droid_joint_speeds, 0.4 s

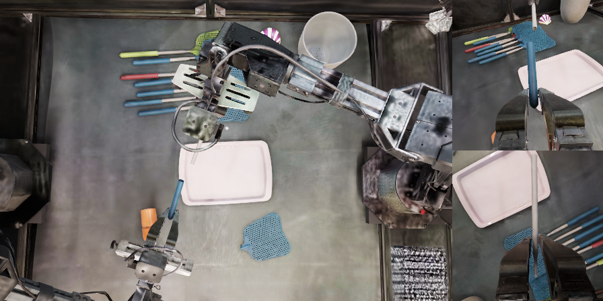R joints -24 27 -22 16 86 -94, 144 -4 162, -27 9 -96, 34 94 -1, 7. L joints -38 30 12 62 91 -135, -63 78 110, 89 -29 -35, -32 -95 -1, 11. Camera 0 -9 854, 10 -4 -99, 1 -100 4

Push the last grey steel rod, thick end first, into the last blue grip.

[0.00, -0.01, 0.00, 0.00, 0.00, 0.00, 1.00, 0.05, 0.01, 0.03, 0.09, 0.00, -0.03, 1.00]
